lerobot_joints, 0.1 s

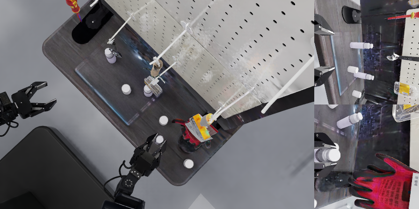R joints -2 -30 25 -100 -36 25 -18, 514 -189 142, 85 17 -50, 19 -98 0, 27. L joints 34 10 -5 -102 7 -7 -7, 353 191 110, 93 -23 -29, -22 -97 7, 63. Camera 485 -192 1401, 9 8 -99, 73 -69 1
{"right_j1.pos": -1.9, "right_j2.pos": -29.9, "right_j3.pos": 24.7, "right_j4.pos": -100.4, "right_j5.pos": -35.9, "right_j6.pos": 25.5, "right_j7.pos": -18.0, "right_grip.pos": 25, "left_j1.pos": 33.9, "left_j2.pos": 10.3, "left_j3.pos": -5.2, "left_j4.pos": -102.5, "left_j5.pos": 7.5, "left_j6.pos": -6.9, "left_j7.pos": -7.1, "left_grip.pos": 59}

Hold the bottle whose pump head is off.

{"right_j1.pos": -2.8, "right_j2.pos": -30.9, "right_j3.pos": 26.9, "right_j4.pos": -100.9, "right_j5.pos": -34.8, "right_j6.pos": 25.5, "right_j7.pos": -14.9, "right_grip.pos": 0, "left_j1.pos": 29.7, "left_j2.pos": 14.1, "left_j3.pos": -11.8, "left_j4.pos": -103.0, "left_j5.pos": 8.3, "left_j6.pos": -2.4, "left_j7.pos": -2.4, "left_grip.pos": 58}
